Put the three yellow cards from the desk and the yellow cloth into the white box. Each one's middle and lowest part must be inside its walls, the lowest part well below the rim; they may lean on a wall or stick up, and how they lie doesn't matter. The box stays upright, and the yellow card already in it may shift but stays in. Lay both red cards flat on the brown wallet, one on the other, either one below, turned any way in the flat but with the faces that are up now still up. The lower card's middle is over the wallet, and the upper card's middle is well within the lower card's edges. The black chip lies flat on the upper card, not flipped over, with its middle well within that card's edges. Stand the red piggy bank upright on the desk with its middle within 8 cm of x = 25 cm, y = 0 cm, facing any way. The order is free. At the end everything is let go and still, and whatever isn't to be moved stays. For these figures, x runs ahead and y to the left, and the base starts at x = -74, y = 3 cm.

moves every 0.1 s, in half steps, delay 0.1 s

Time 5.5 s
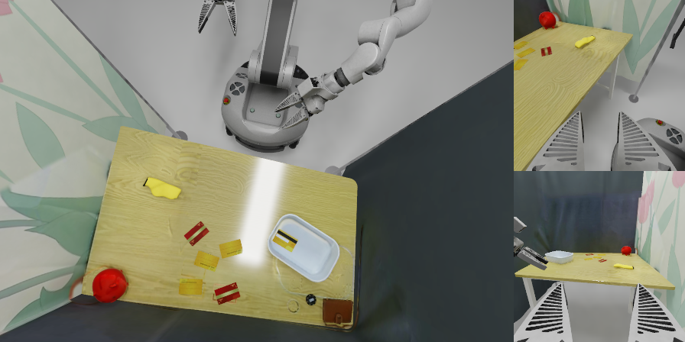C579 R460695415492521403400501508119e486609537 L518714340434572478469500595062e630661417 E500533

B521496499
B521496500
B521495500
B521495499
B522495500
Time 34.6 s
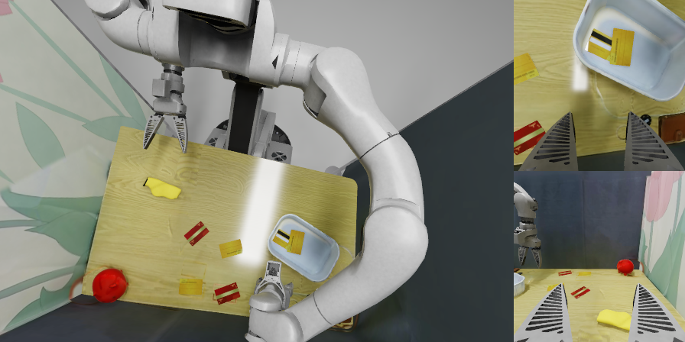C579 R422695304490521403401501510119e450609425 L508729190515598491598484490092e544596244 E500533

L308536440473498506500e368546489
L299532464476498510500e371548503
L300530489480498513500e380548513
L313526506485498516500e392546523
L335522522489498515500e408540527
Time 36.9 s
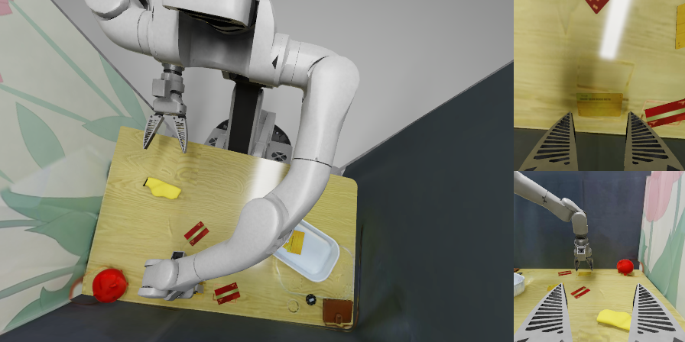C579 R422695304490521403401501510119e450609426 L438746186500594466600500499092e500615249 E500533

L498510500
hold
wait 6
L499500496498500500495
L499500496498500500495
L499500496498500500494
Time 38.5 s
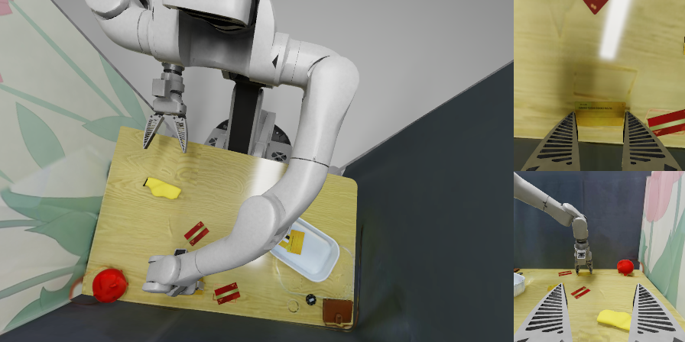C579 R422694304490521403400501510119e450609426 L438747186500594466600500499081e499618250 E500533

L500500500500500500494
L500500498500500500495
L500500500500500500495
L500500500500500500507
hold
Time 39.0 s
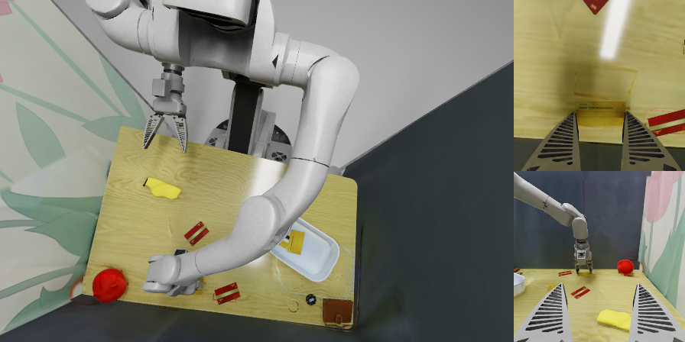C579 R422694304490521403400501510119e450609426 L438747186500594466600500499080e499617250 E500533

hold
hold
L500480500500500500508
L500460500
L503426495
L506402492
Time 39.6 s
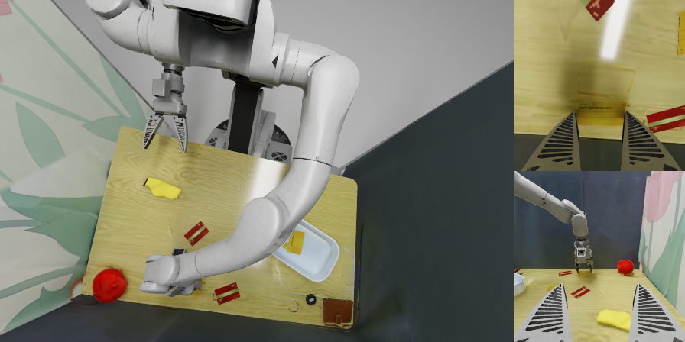C579 R422694304490521403400501510119e450609426 L437740188499594466600500498080e501612249 E500533

L506390488
L506388488
L504432491e506448501
L505476493e497474503
L497492497
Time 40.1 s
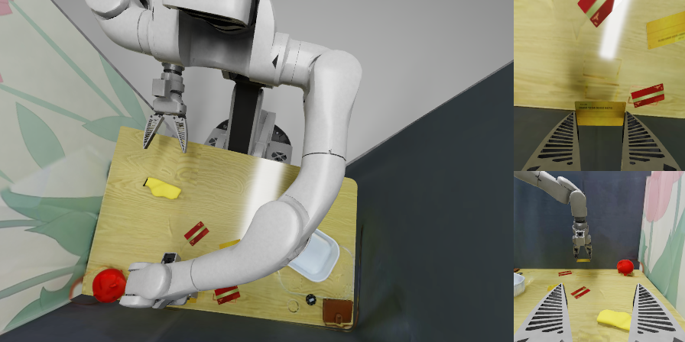C579 R422694304490521403400501510119e450609426 L438721186500594466600499499080e506600247 E500533

L496496499
hold
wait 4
L512500497e505498497
L545502490503502495500e524494490
L594504480506502490500e547490483
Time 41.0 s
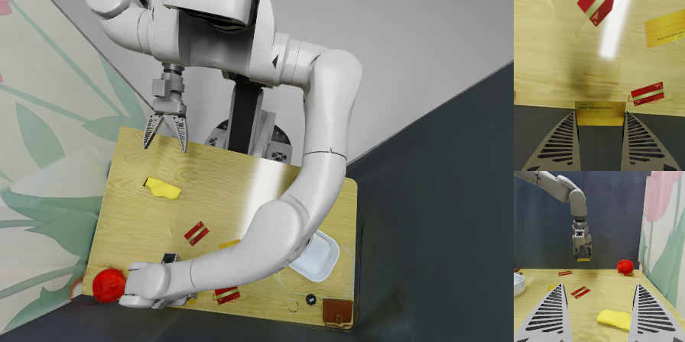C579 R422694304490521403401501510119e450609426 L441721186500594466600499498080e510598246 E500533

L641506478511504485500e575484479
L677504486515506484500e597478478
L707504499519506483500e617474483
L718498521524504486500e630474493
L717496550526506490500e639476505
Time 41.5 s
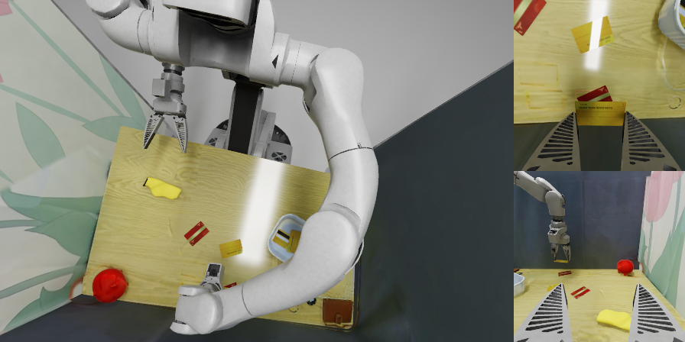C579 R422694304490521403401501510119e450609426 L484723187511598481599488492080e532594244 E500533

L709494577529506493500e642480518
L687494600533506499500e639488532
L662492614531506503500e631494544
L635492621528508506500e618498551
L605490615525508509500e602502552
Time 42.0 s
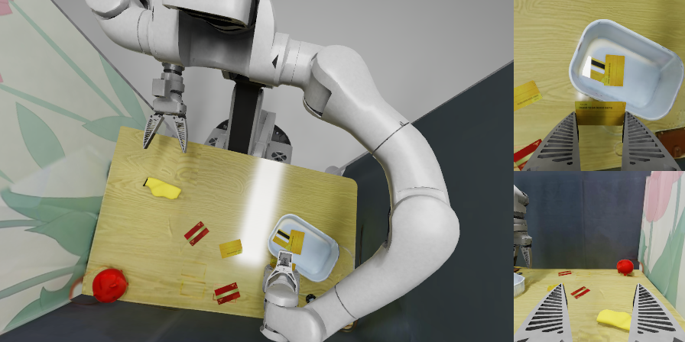C579 R422694304490521403401501510119e450609426 L527722214510599508598491482080e563591250 E500533

L575490602521506510500e583506549
L549492579514506509500e560508539
L529496547510504506500e534506525
L516498517e514504509
L507502504
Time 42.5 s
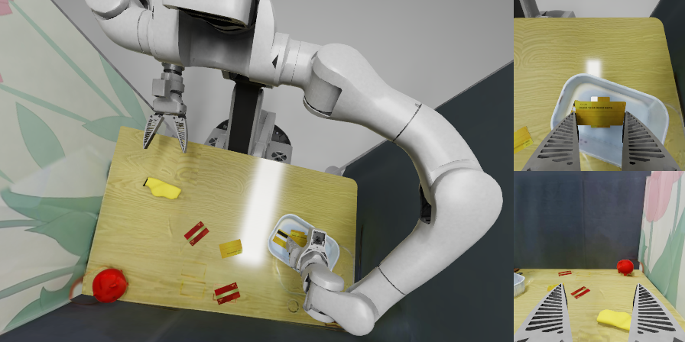C579 R422694304490521403401501510119e450609426 L538720231504598520598500478080e578592258 E500533

L504502501
hold
hold
L504502501
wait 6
L500524498e496510493
L501576498e485536479
L497618503e477558470
L496604511e480554474
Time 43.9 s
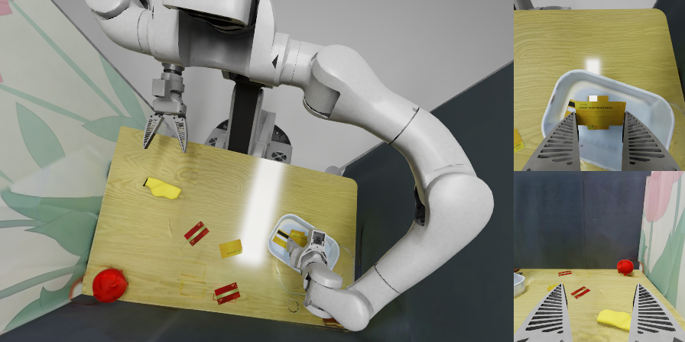C579 R422695304490521403401501510119e450609426 L539733229505598519597500477080e577596257 E500533

L497554515e489528488
L496516507
L496504499
L496502499
L496502499
L496502499
hold
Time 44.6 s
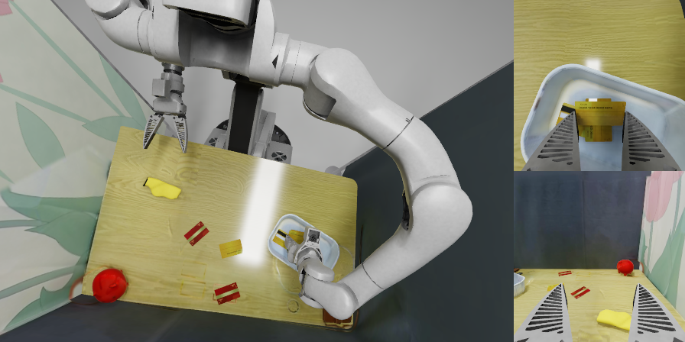C579 R422694304490521403401501510119e450609426 L539739231505598520597500478080e575601254 E500533

hold
hold
hold
L500500500500500500515
L500500500500500500515
L500500500500500500509
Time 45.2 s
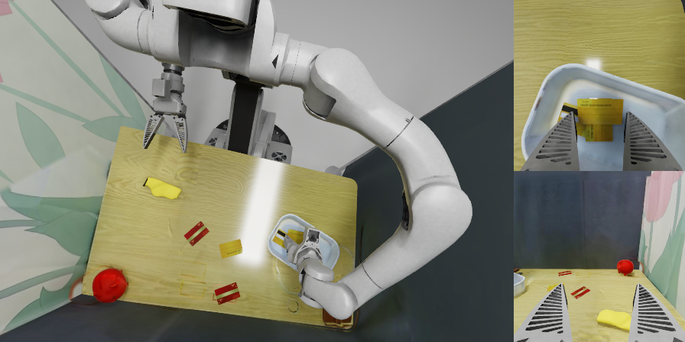C579 R422694304490521403401501510119e450609426 L539739231504598520597500478093e575601254 E500533

hold
hold
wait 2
L500472500
L500444500
L503408497
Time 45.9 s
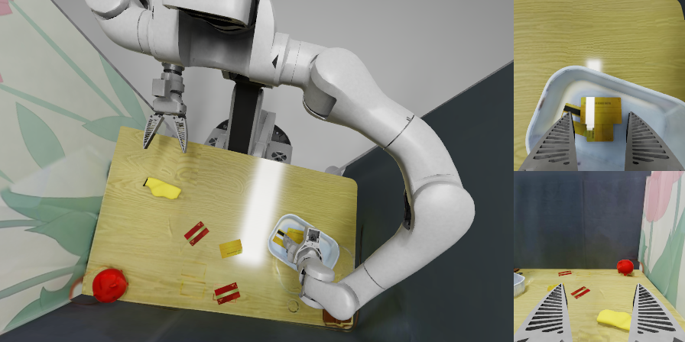C579 R422694304490521403401501510119e450609426 L538734231504598520598500478094e576598256 E500533

L503386495
L502376489
L502374489
L502424489e496444517
L502472489e491466504
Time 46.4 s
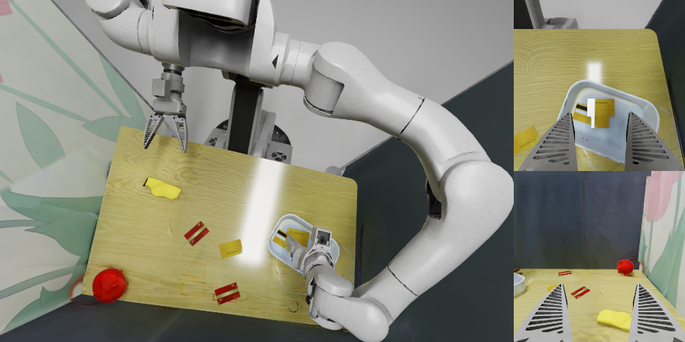C579 R422695304490521403401501510119e450609426 L539710233504598522598500479094e579587261 E500533

L497486486
L501496494
hold
hold
hold
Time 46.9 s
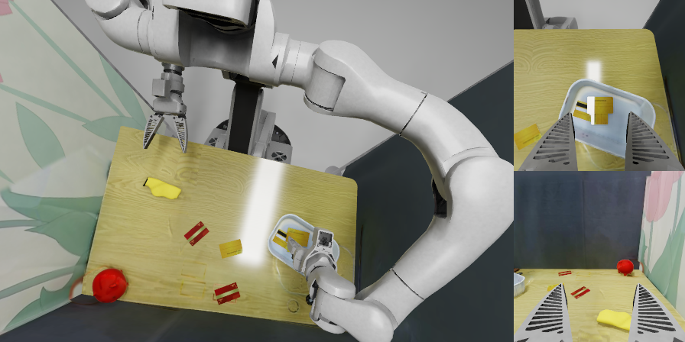C579 R422695304490521403401501510119e450609426 L539708231504598520598500478094e577584261 E500533

hold
L493502496500498500500e495498495
L473508488500492498500e480500484
L443520476500484498500e460502468
L415532468500478500500e441508456
L390546466500472500500e424514448
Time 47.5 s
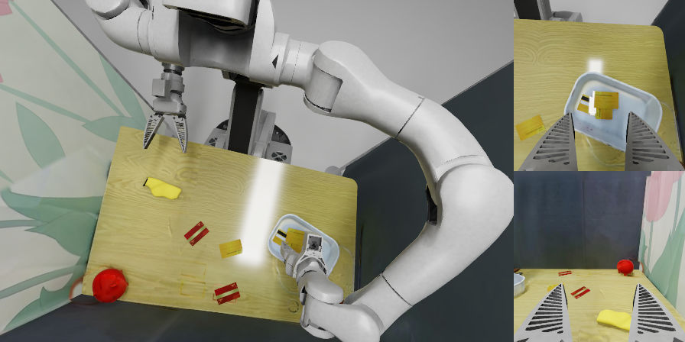C579 R422695304490521403401501510119e450609426 L528711226503598519599500488094e570585256 E500533

L372558470500470498500e409524445
L357568477500470500500e400534447
L352576491502470500500e397542452
L357578502502470500500e396548460
L368576514504474499500e405550471
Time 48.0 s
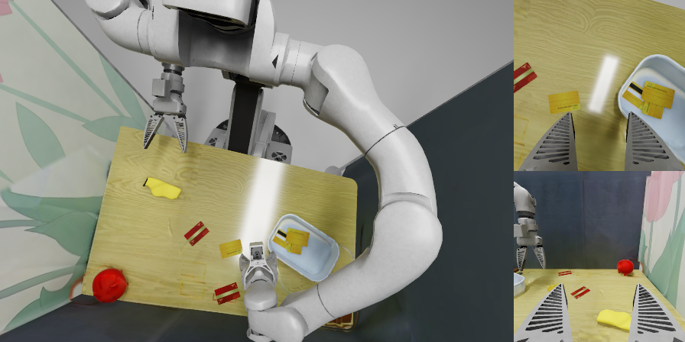C579 R422695304490521403401501510119e450609426 L493726220497598518599500515094e549591245 E500533

L386564522504478499500e418546482
L414552526504484499500e438538490
L447534520502490500500e464524494
L476516512e485512497
L492504508
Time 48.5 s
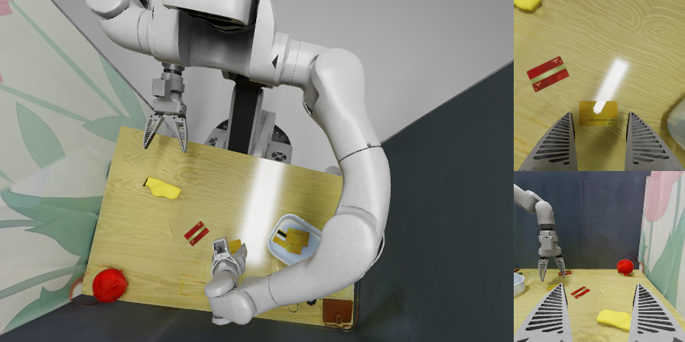C579 R422695304490521403401501510119e450609426 L475737223495598519596500527094e534599242 E500533

L495502505
L495502505
L495502505
L495500505
hold
hold
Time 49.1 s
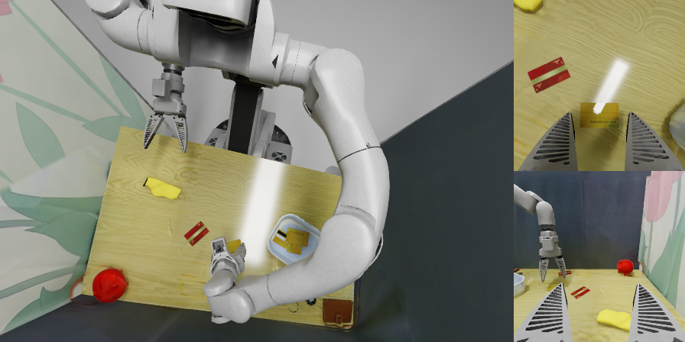C579 R422695304490521403401501510119e450609426 L474737223495598519596500528094e533600242 E500533

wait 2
L500524502e495514497
L500564508e485540495
L504576509e483548496
L508546508e489528498
L506516501
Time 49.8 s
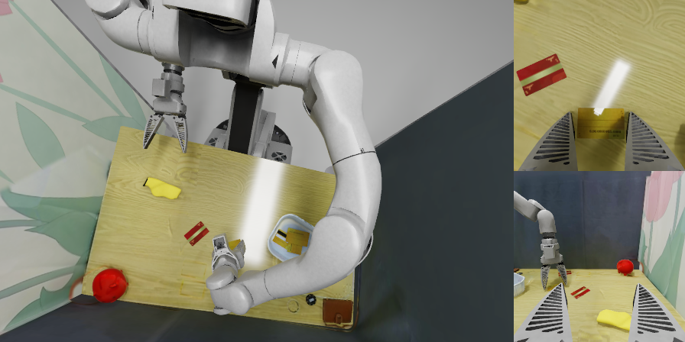C579 R422695304490521403401501510119e450609426 L474747225494598520596500528094e532605241 E500533

L503504495
L503504497
L505502497
L505502497
L503502497
hold
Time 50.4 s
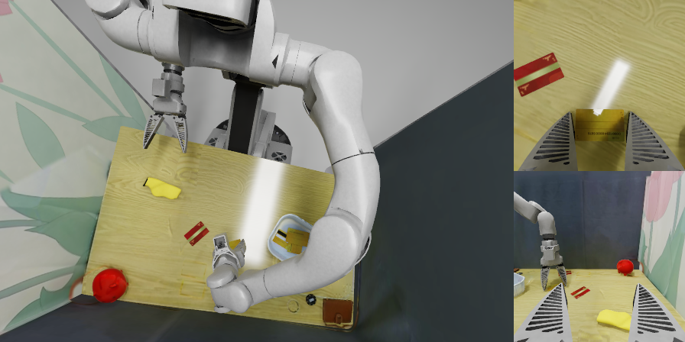C579 R422695304490521403401501510119e450609426 L474747225495598520596500528094e531606241 E500533

hold
hold
hold
hold
hold
hold
hold
hold
L500502500
hold
hold
hold
hold
hold
L500504500
L500504500
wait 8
L500502502500498500495
L500502502500498500495
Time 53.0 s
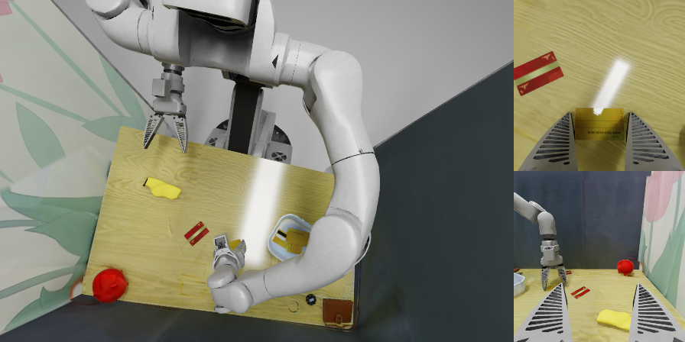C579 R422694304490521403401501510119e450609426 L474748225495598519596500528094e531606241 E500533

L500504500500500500495
L500500500500500500494
L500500500500500500495
L502496500500498500494
L503496497500498500494
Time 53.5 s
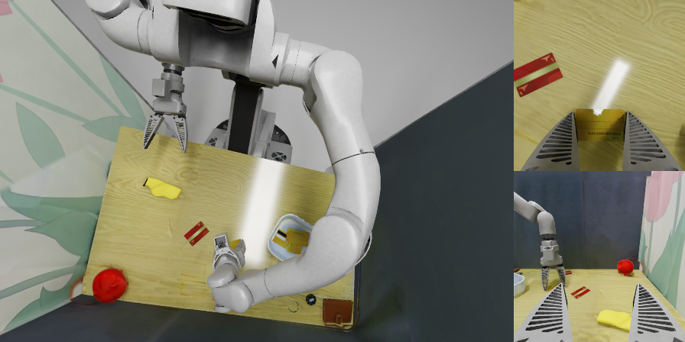C579 R422694304490521403400501510119e450609426 L474747225495598520596500527084e531606241 E500533

L502496498500498500494
L500498498500498500494
L500498498500500500495e496506499
L500498498500500500495
L500498498500500500507
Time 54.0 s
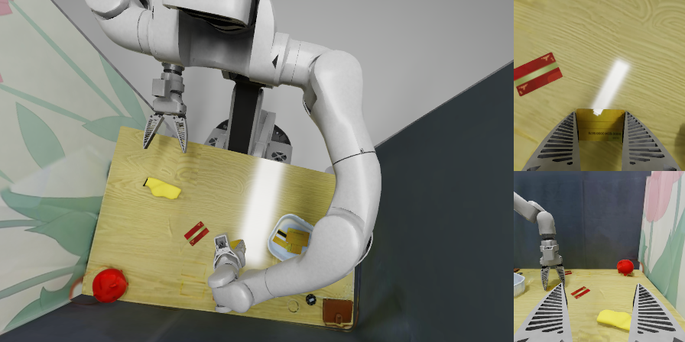C579 R422694304490521403400501510119e450609426 L475747225495598520596500528080e532606241 E500533

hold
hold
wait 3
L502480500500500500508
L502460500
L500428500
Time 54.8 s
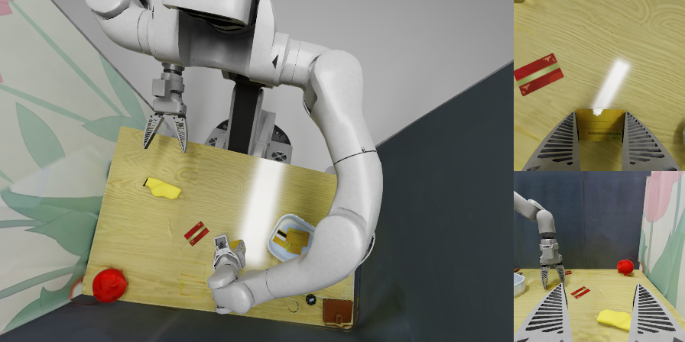C579 R422694304490521403400501510119e450609426 L475743225494598519596500527080e534602242 E500533

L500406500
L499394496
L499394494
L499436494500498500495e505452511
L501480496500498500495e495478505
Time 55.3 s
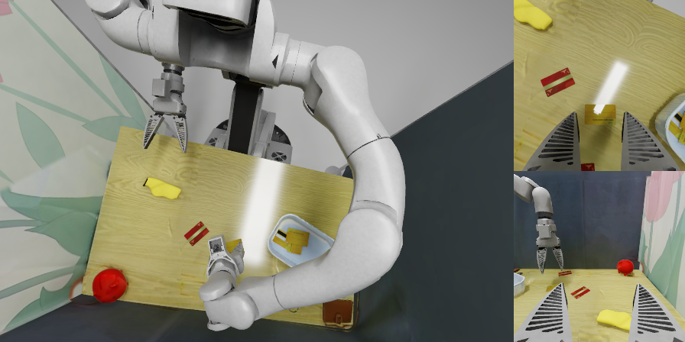C579 R422694304490521403400501510119e450609426 L475721225495598520596500528075e539590244 E500533

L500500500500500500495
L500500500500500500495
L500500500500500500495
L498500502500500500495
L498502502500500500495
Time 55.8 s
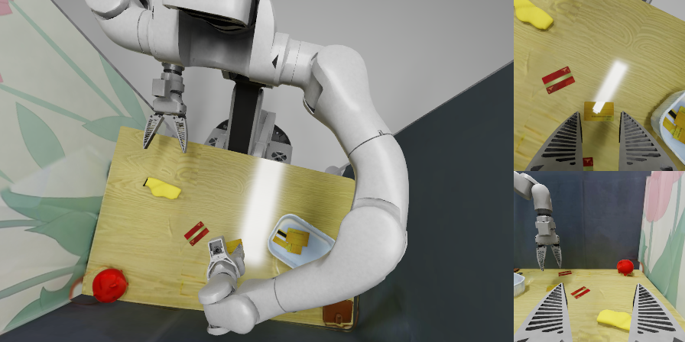C579 R422694304490521403400501510119e450609426 L476720224495598519596499528066e538588244 E500533

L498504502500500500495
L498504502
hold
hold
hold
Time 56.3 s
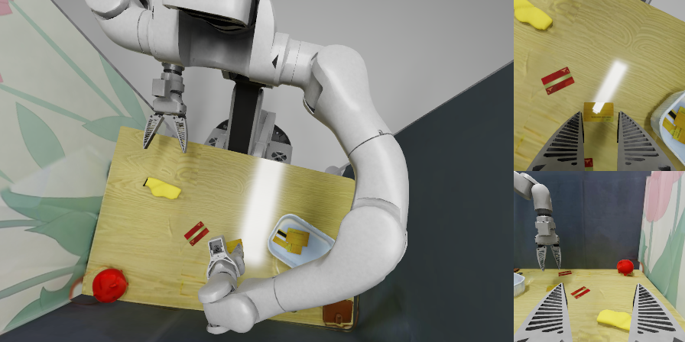C579 R422694304490521403400501510119e450609426 L476721225495598519596499528061e538588244 E500533

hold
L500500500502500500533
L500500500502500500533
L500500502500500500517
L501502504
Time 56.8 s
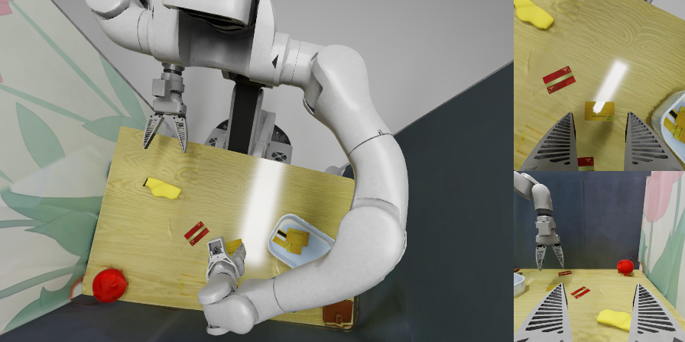C579 R422694304490521403400501510119e450609426 L475721225495598519596499528092e538588244 E500533

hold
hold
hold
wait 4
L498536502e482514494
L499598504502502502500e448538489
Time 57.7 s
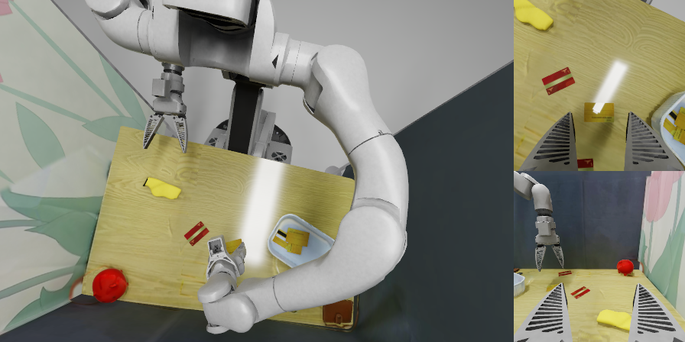C579 R422694304490521403400501510119e450609426 L475723224495598519596499529093e536589244 E500533

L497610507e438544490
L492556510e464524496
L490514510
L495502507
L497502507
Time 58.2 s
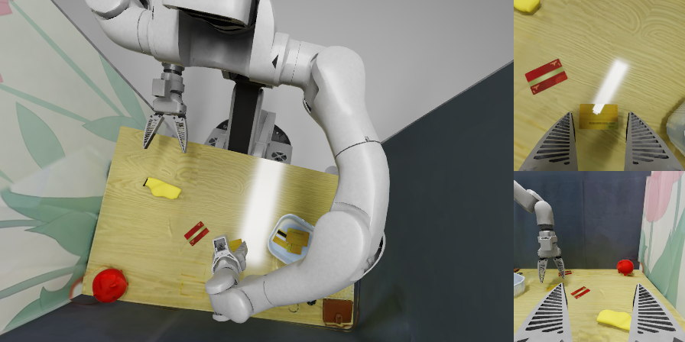C579 R422694304490521403401501510119e450609426 L476737225495598520596499527093e529594243 E500533

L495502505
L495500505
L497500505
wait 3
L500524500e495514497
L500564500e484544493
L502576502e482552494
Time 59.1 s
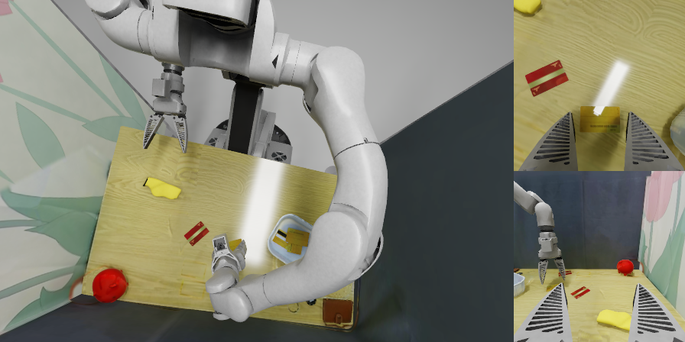C579 R422694304490521403401501510119e450609426 L475742225494598520596500528093e528596242 E500533

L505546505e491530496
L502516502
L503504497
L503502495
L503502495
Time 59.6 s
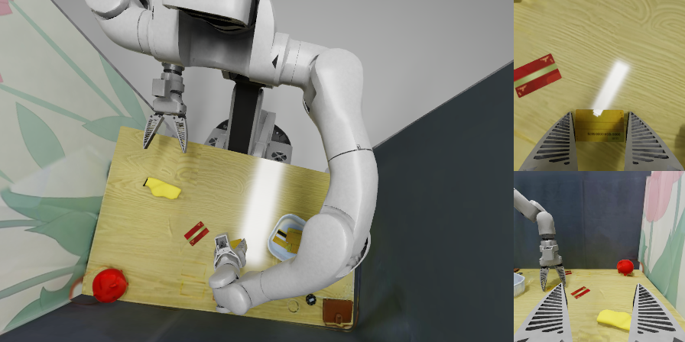C579 R422694304490521403401501510119e450609426 L475747226494598521596500527093e526602242 E500533

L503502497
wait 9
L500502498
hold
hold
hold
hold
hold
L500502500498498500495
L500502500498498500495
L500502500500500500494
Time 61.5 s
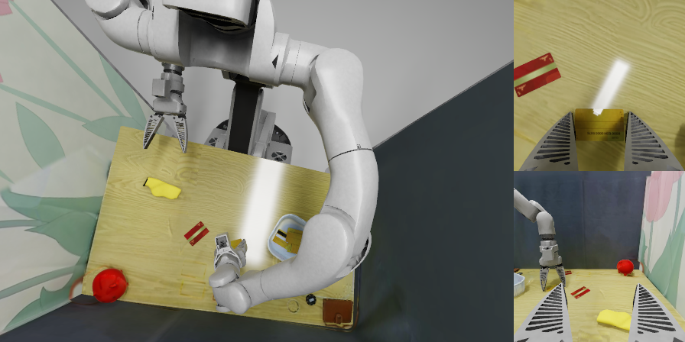C579 R422694304490521403400501510119e450609426 L475747226494598520596500527088e526602242 E500533

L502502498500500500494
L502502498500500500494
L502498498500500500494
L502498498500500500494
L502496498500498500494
